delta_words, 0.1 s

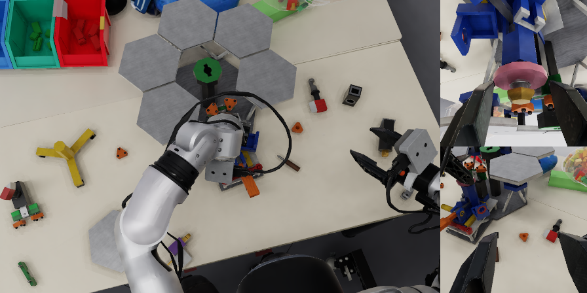R 250 723 241, -67 37 65, 70 0 72, 52. L 16 789 302, 7 86 50, -99 -1 16, 47. Camera 929, 0 95 31, 100 0 0

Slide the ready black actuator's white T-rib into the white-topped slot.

R right 0 close 1 L left 3 up 20 near 15 ccw 1 tipright 2 close 1
